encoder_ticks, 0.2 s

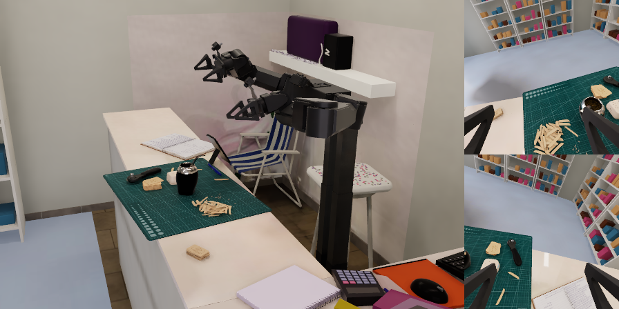R joints -108 54 83 -133 -51 -62 80, 428 -226 400, 95 -2 -31, 8 -95 29, 99. L joints 104 -45 -102 138 35 85 -75, 436 186 327, 96 0 -26, -6 -97 -22, 99. Camera 982 1689 772, -32 -88 -34, -94 34 0
820,2668,2987,531,1471,1345,2961,99,3229,1536,889,3614,2448,3016,1193,99

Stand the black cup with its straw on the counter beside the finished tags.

820,2668,2987,531,1471,1345,2961,99,3194,1569,848,3609,2370,3059,1171,99
